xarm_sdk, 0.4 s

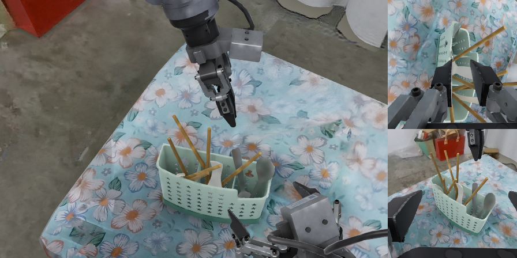R 441 -142 296, 51 75 -42, 83 -55 1, 95. L 565 -30 247, -11 -46 -88, -85 -41 32, 23. Camera 159 -217 868, 47 30 -83, 54 -84 0
right.set_servo_cartesian([441.4, -142.1, 295.7, 178.8, -65.3, 57.4])
right.set_gripper_position(818)
left.set_servo_cartesian([564.6, -30.1, 246.9, 160.2, -20.4, -57.0])
left.set_gripper_position(201)

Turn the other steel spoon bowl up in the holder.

right.set_servo_cartesian([441.5, -142.2, 295.9, 178.8, -65.3, 57.4])
left.set_servo_cartesian([564.2, -33.1, 219.5, 158.8, -17.2, -55.6])
left.set_gripper_position(194)
